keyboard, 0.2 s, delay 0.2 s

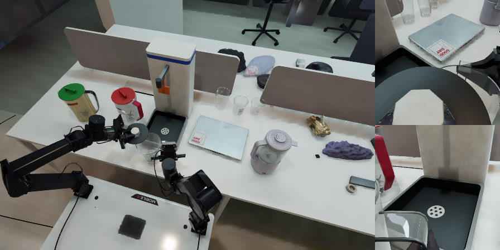R -97 909 554, -16 11 98, 98 11 15, 8. L -243 805 561, 83 40 39, 42 3 -91, 38. Camera 1056, 1 80 60, 100 -1 0

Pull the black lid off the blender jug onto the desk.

R> r1 x8 L> a13 f6 w4 k1 e1 x38
